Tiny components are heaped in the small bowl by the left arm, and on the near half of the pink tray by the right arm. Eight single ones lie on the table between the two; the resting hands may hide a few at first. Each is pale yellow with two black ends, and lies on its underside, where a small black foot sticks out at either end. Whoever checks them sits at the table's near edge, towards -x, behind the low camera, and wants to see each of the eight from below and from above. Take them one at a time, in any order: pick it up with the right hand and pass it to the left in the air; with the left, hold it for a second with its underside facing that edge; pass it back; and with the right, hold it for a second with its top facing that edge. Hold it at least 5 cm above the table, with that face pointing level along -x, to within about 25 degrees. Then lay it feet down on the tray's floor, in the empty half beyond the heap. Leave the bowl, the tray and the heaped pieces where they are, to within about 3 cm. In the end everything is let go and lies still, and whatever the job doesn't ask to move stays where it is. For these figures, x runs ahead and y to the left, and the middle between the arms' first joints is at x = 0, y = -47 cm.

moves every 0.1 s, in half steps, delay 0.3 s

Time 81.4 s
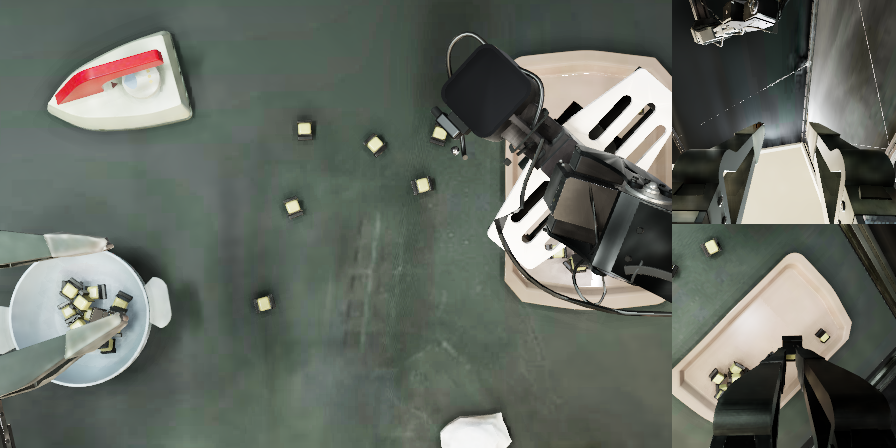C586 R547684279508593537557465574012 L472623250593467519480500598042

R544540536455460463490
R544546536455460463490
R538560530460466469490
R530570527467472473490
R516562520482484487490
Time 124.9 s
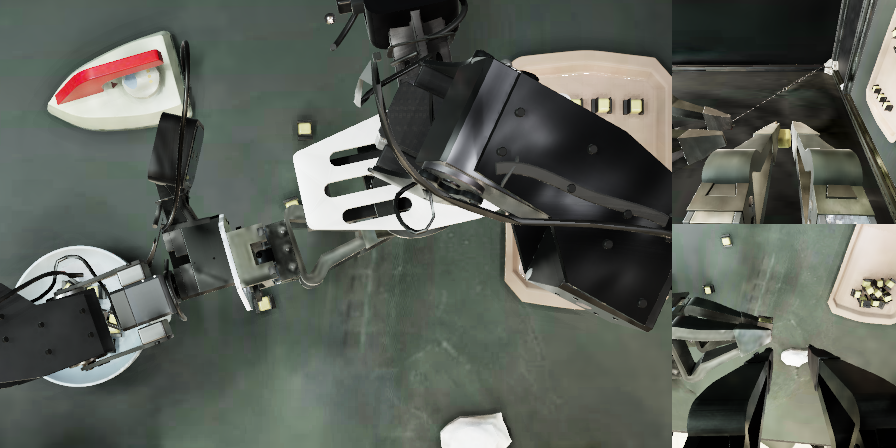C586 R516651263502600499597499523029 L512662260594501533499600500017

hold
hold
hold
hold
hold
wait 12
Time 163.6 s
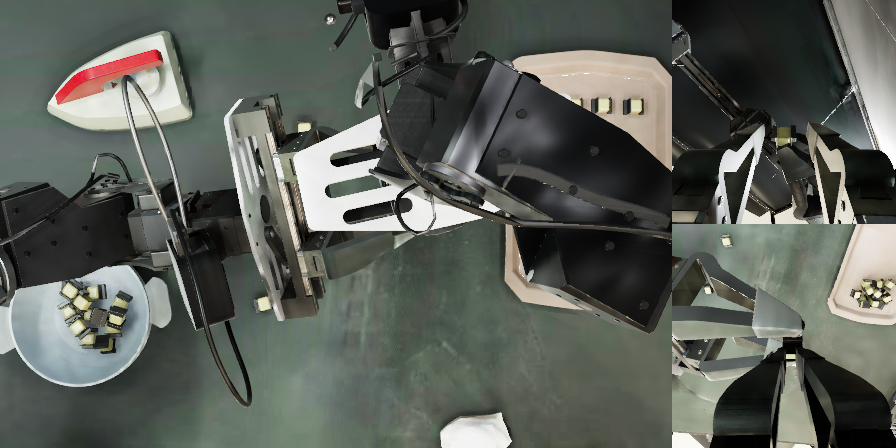C586 R516651263502600500597499524012 L516652265596472503483453587042

L450516499
R506508503515502502490 L407502488490500498500
R510516505530506503490 L373484483482498498500
R518522505551510505490 L368448469469498496500
R525526504565510508490 L376426459462498494500
R529530508573510509490 L389416456459498494500
R529532508576510509490 L396418457458498495500
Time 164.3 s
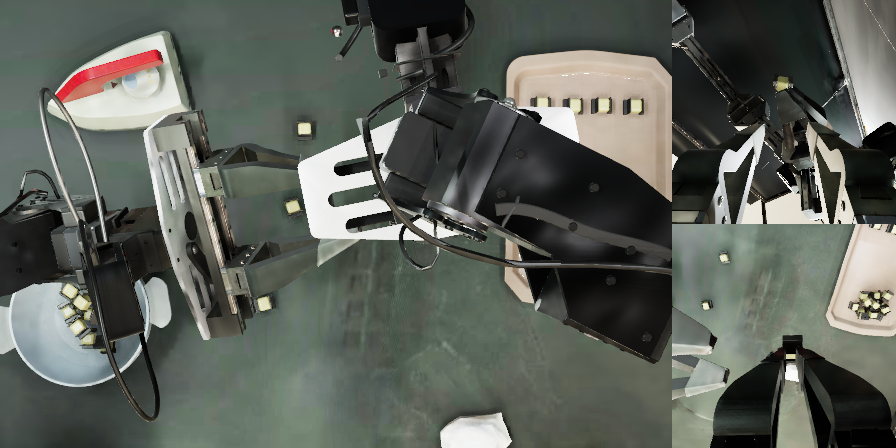C586 R516654264501599511598497520012 L501649261595469505483461590042

R531532513575510505490 L411434465463498498500
R531532513573508503490 L425448471467496500500
R528528512565506503490 L448472482476496503500
R524522511555504501490 L465490489481498503500
R518514511543504499490 L486510494488500505500
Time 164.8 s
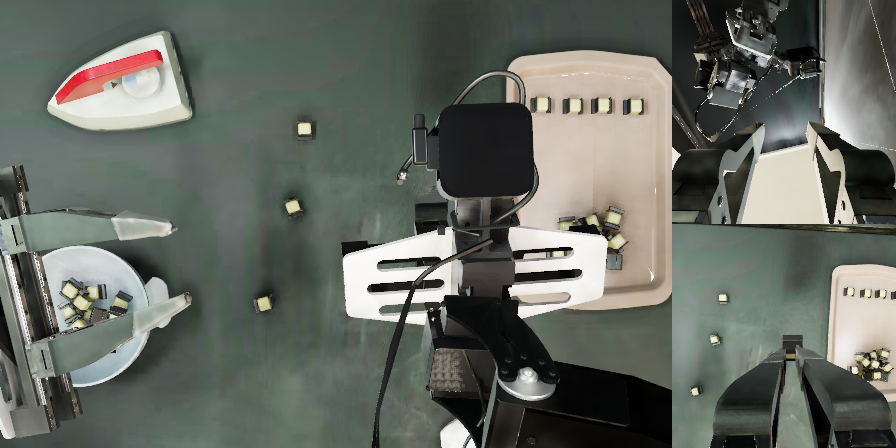C586 R521661265499580560600496506012 L478626251593465514481490598042

R517514509533504497490 L500522500494500508500
R512514508520502495490 L507528502497500508500
R508512506510500496490 L508530503497500508500
R507510505504500496490 L508530503495500507500
R506510503 L508528503495500507500
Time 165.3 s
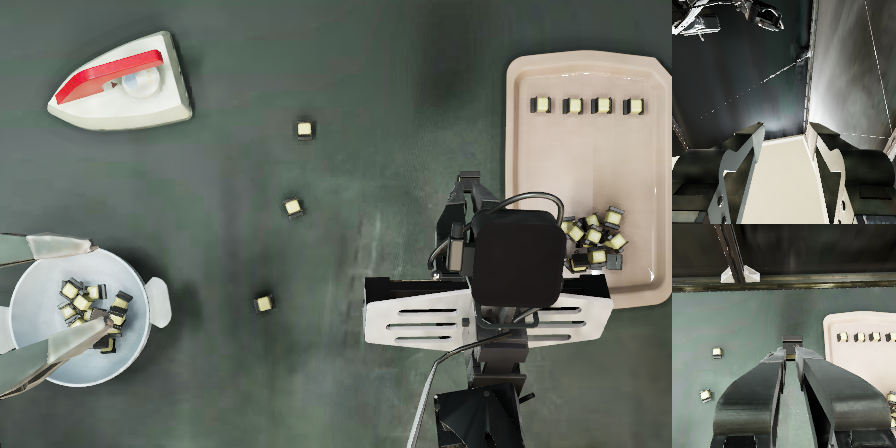C586 R524664266500555583600499500012 L471619249592464518480498598042

R506510503503500494490 L508524503497500506500
R506508503 L506516503
R504510502 L503510503
R503506500
hold
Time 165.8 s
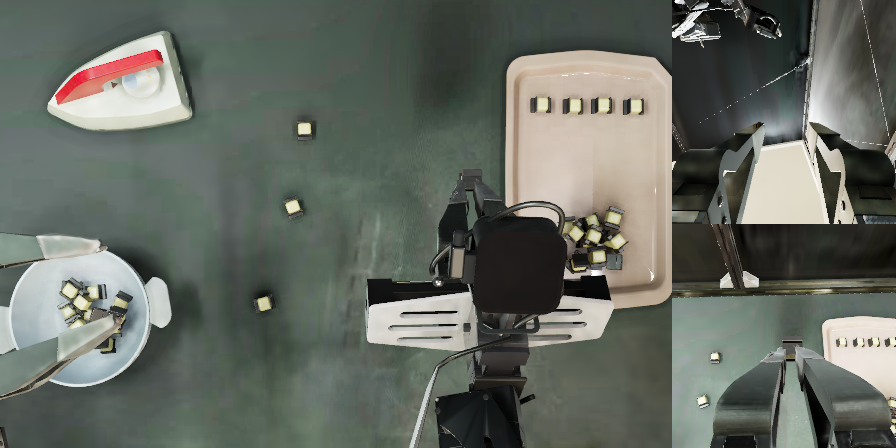C586 R525665267500553585600498501012 L472622249592467519480500598042

hold
hold
hold
hold
hold
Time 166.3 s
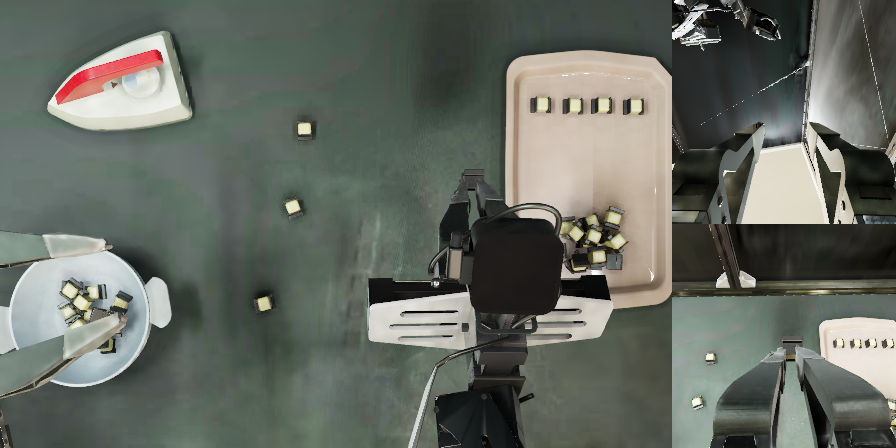C586 R525665267501553585600497501012 L472623250593468519480500598042

hold
hold
hold
hold
hold
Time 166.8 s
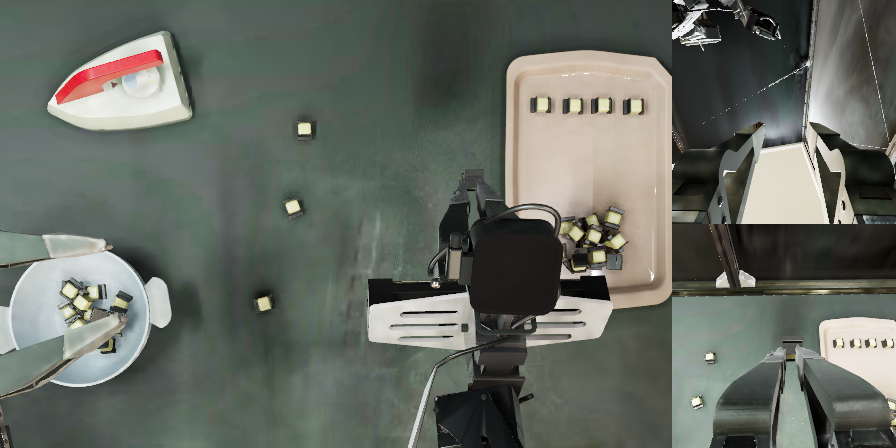C586 R525665267501553585600497501012 L472623249593467519480500598042

hold
R513508505489490491490
R527522508480480481490
R543528517469468472490
R557534524460462466490
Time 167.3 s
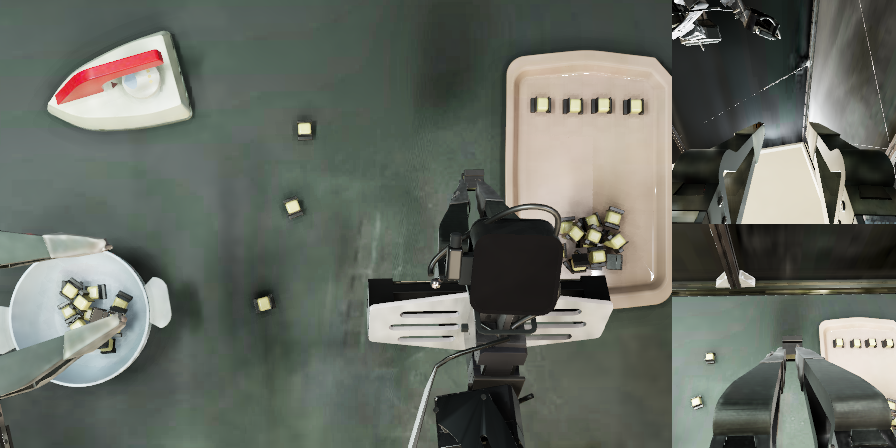C586 R525666266501553585600495502012 L472623249593467519480500598042

R561538525455458463490
R563540524452458463490
R561542520452458463490
R561542520453460464490
R560542518453460464490
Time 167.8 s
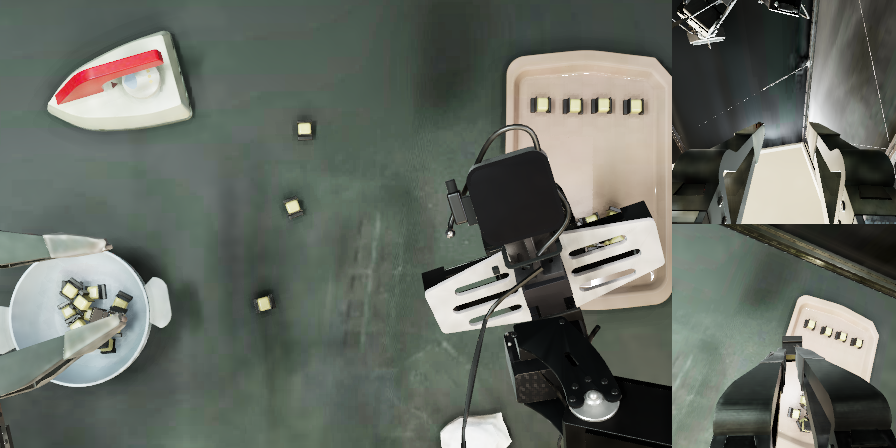C586 R536674270497574567589472535012 L472623249593467519480500598042

R559540517453460464490
R557540518452460463490
R552538521452460463490
R552538521453460464490
R552538521455462463490
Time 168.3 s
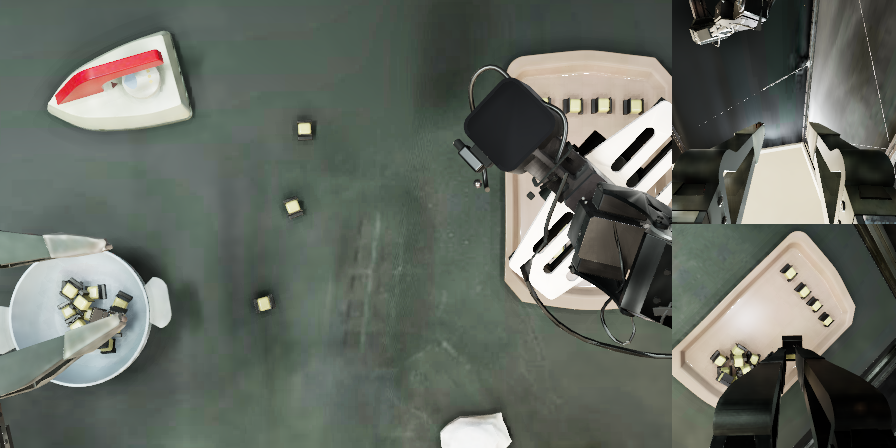C586 R551684274508592537557465574012 L472623249593467519480500598042

R553542522455460463490
R551546523455460463490
R544560522460466469490
R536572518467472473490
R518564513482484487490
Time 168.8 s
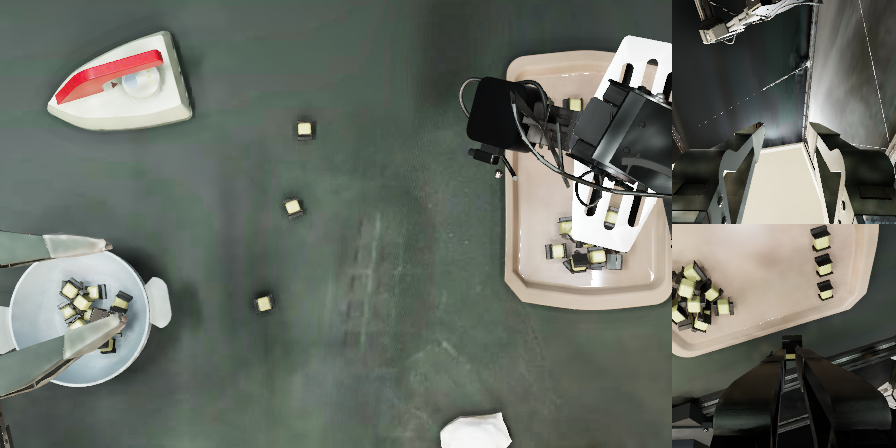C586 R564693278533594510517484597012 L472623249593467519480500598042

R504552510493494495490
R495540507
R497534506
R499528501
R500524500
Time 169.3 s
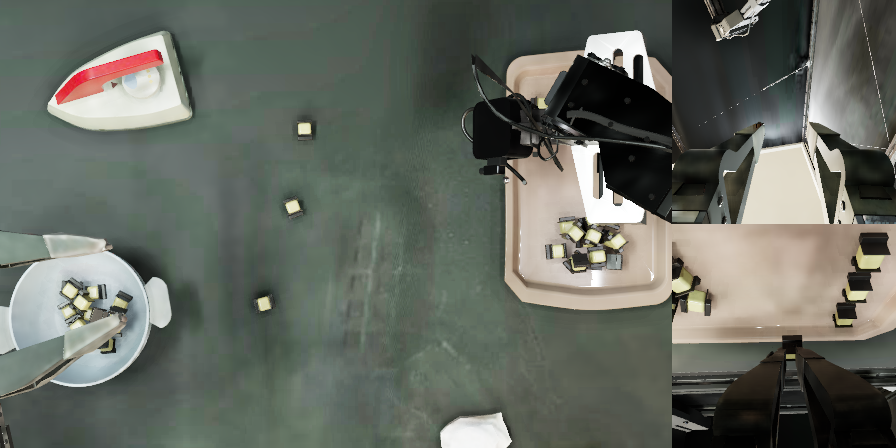C586 R570707281547588500499500600012 L472623249593467519480500598042

R501514499
R503506500
hold
hold
hold
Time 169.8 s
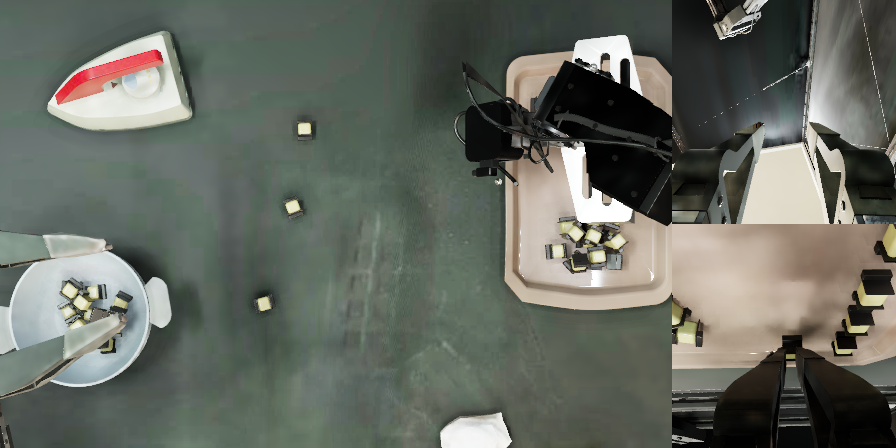C586 R569712281547588501498500600012 L472623249593467519480500598042

hold
hold
hold
hold
hold
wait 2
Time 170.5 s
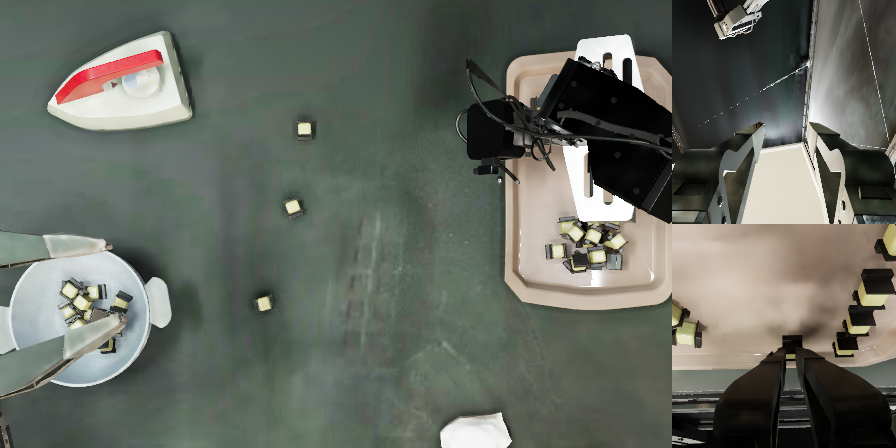C586 R570712281547589500499500600012 L472623249593468519480500598042

hold
R500500500500500500514
R500500500500500500511
R500500500500500500508
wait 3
R500476500
R500452500
R475416493500498511500
R447394486499494520500
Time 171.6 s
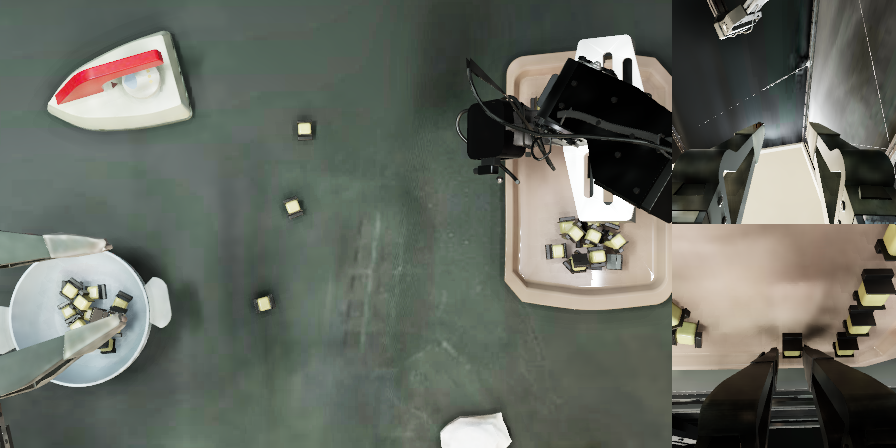C586 R570712281547588500500500600022 L472623249593468519480500598042

R401418472500490535500
R366450452500486544500
R347480443498484551500
R343492441496484552500
R342498444496484555500
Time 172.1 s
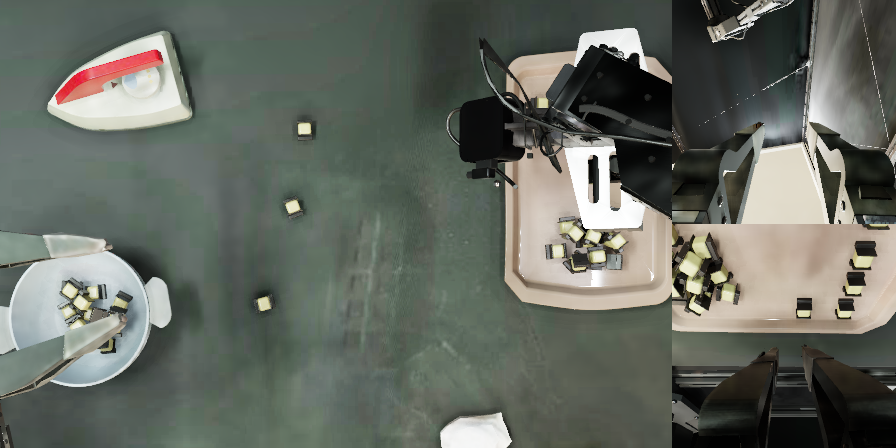C586 R562698277537593498498503600022 L472623249593468519480500598042

R341502442496484555500
R343506441498484554500
R343506438496484552500
R344506440496486552500
R348504441495486551500
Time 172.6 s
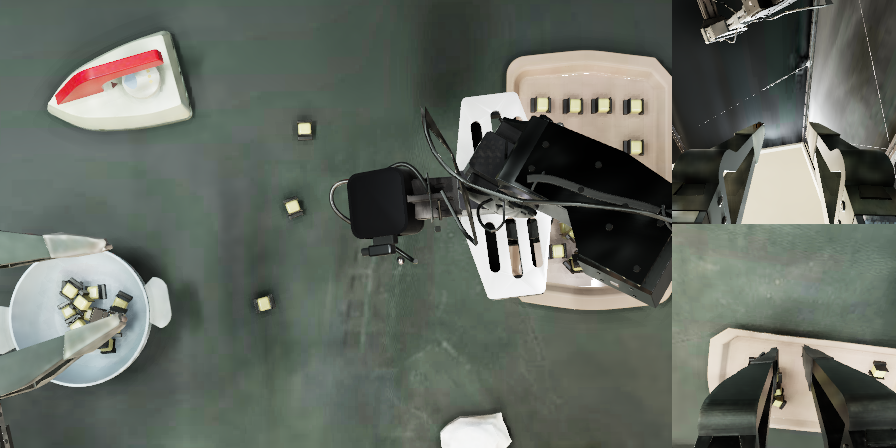C586 R531700264500600497485503599022 L472623249593468519480500598042

R365500450495488545500
R380498455496490539500
R405494465497494532500
R425492471499496525500
R451490482501496516500
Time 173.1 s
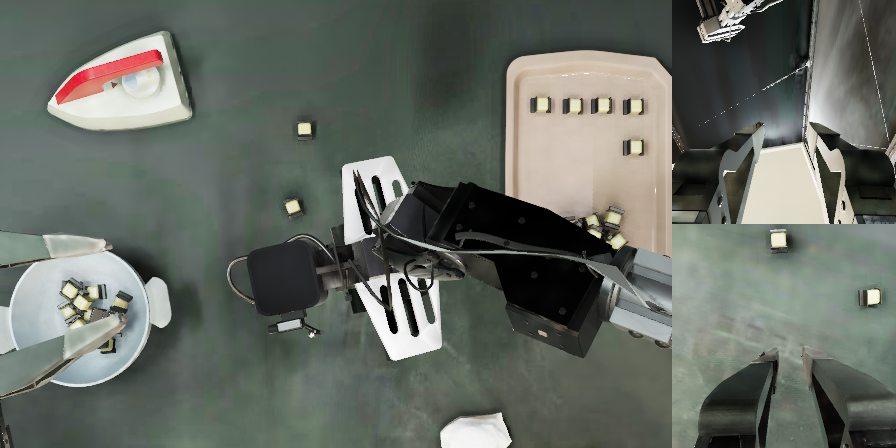C586 R502703253468594491474501597022 L472623249593468519480500598042

R469488490501498510500
R479486495500498506500
R482488495
R482488495
R483486496503500506500
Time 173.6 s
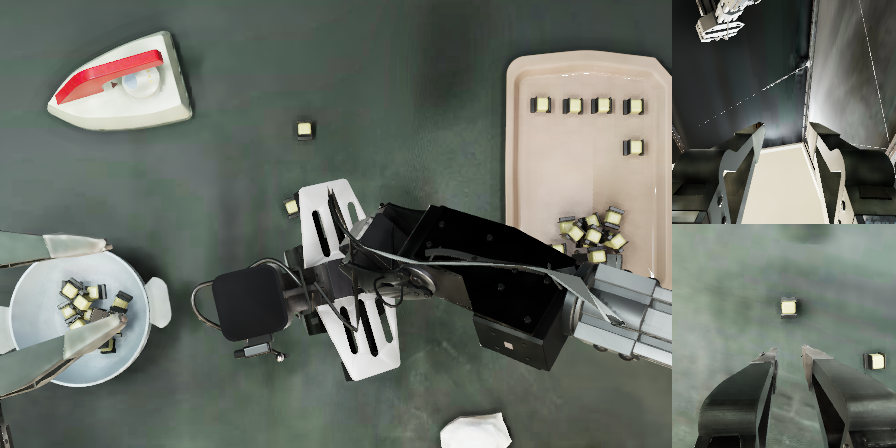C586 R492704249458590489472499596022 L472623249593468519480500598042

R487490495
R493494495
R496494498
R499496501
R499496501
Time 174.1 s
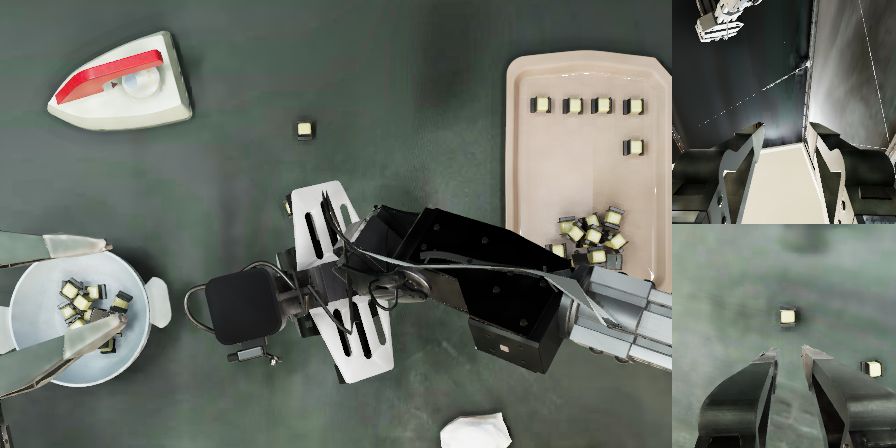C586 R491704248456589489471498596022 L472623249593468519480500598042

R499496501
R497496500
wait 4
R492516497500498500508
R482534495499498501508
R476552492499498499505
R475562488
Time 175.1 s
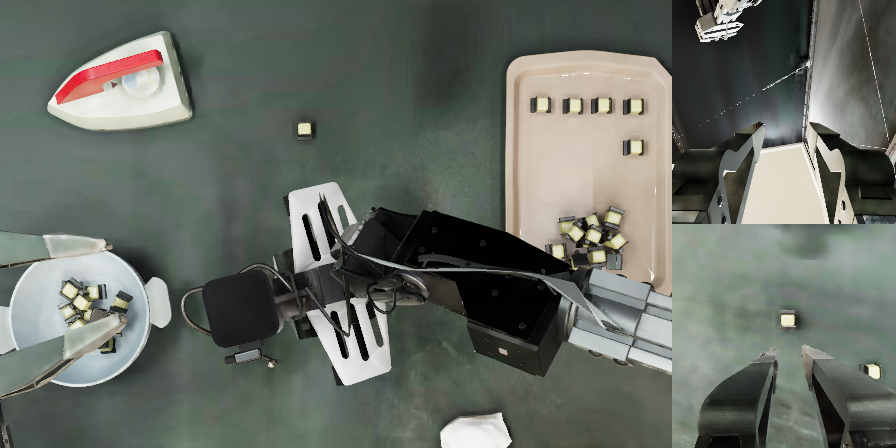C586 R490703248455589489471497596023 L472623249593468519480500598042

R481554488
R486542491
R493528495
R499516499
R501512499
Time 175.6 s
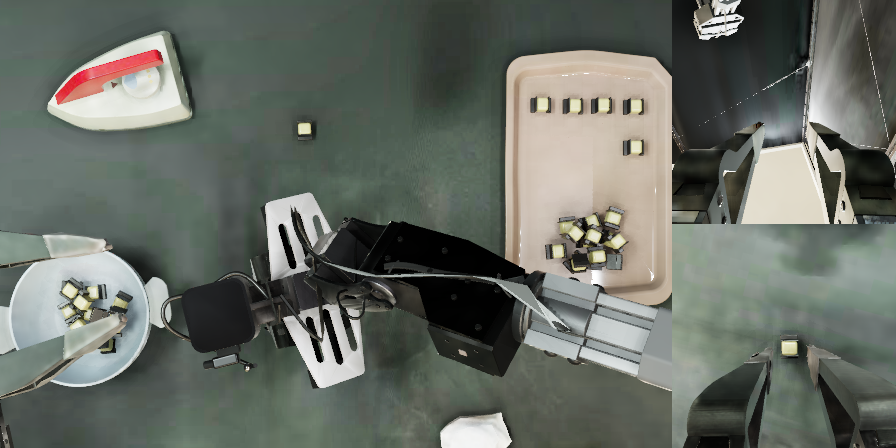C586 R485711247455589489471497596029 L472623249593468519480500598042

R503512497
R503512497
R503512497
R501508499
R501506499
hold
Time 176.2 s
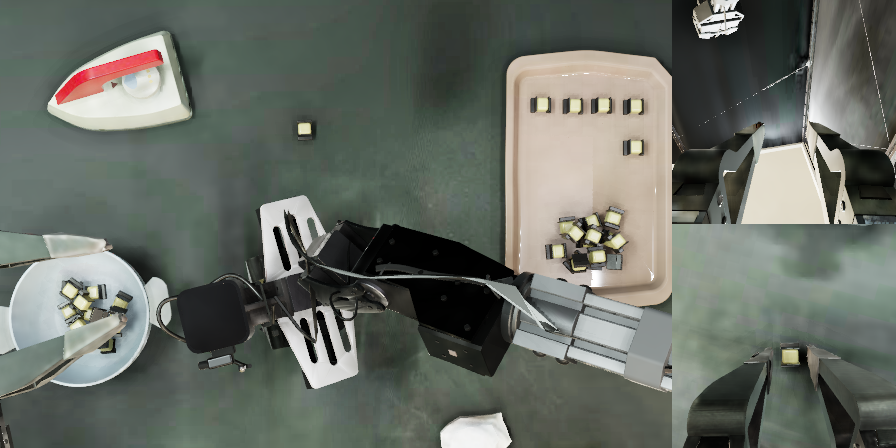C586 R484713246455589489471497596029 L472623249593468519480500598042

hold
hold
R500500500500500500470
R500500500500500500470
R501500499500500500484
